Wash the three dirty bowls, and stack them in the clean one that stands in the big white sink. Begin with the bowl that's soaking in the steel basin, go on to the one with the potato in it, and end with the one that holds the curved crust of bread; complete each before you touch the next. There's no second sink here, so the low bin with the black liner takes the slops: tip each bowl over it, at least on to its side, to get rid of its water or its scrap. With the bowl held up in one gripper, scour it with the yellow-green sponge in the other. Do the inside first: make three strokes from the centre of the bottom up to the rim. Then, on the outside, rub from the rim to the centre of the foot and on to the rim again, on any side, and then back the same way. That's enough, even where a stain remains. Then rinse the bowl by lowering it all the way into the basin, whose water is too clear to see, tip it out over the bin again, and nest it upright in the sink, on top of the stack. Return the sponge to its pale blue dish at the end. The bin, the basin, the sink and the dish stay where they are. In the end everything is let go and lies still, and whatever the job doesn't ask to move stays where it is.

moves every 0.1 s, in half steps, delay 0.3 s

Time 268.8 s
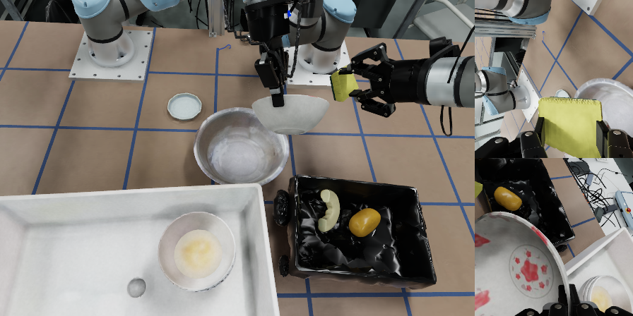C560 R526615342523574436458448425006 L560616362445561556541579454047

R508480520466484510494 L506500512520486518490
R508482520466484510494 L504504510520484518490
R508486520468484510494 L502506510520486518490
R508488518470484510494 L500508508518486516490
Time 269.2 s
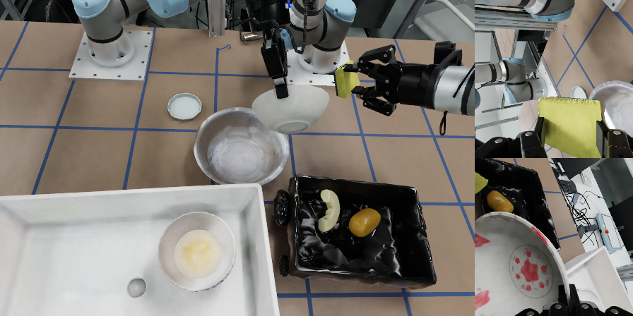C560 R528612345525563426468433433006 L561615364436550558536587466047

R508490516472486510494 L500508508518488516490
R506492516474488508494 L498510504516488514490
R506492514476490508494 L498510502514490512490
R506494514478490506494 L496512500512490512490
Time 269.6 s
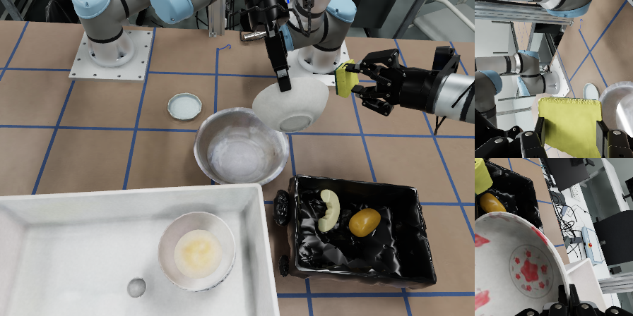C560 R529610347528553420475424440006 L562616365429540558532592475047

R504494514480490506494 L496512500512492510490
R504494512482492506494 L496512500510492510490
R504496510484492504494 L496510500510492508490
R502496508486494504494 L498510500508494508490
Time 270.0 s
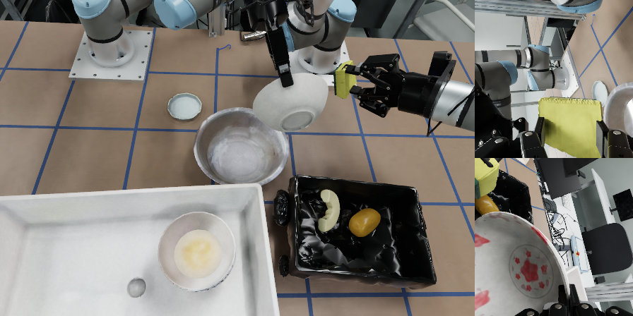C560 R530608349530546416481417447006 L561617365425533557528594482047

R502498508488494504494 L498508500508494506490
R502498508488494504494 L498508498508494506490
R502498508490496504494 L498508498506494506490
R502498508490496504494 L498508498506494506490
